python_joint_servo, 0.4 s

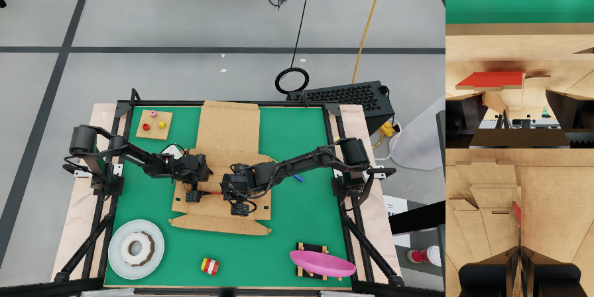R joints 7 115 74 -28 4 10, -40 -23 33, 3 37 -93, -100 8 0, 2. L joints 4 102 34 23 5 6, 5 72 14, -5 -70 -71, 100 -8 1, 79. Camera -284 9 1012, 40 1 -91, 1 -100 -1
right.servo_j([0.116, 2.012, 1.295, -0.486, 0.063, 0.183])
right.gripper.move(0.002)
left.servo_j([0.063, 1.784, 0.596, 0.401, 0.086, 0.106])
left.gripper.move(0.079)

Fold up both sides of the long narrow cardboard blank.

right.gripper.move(0.000)
left.servo_j([0.061, 1.796, 0.602, 0.405, 0.084, 0.106])
left.gripper.move(0.080)
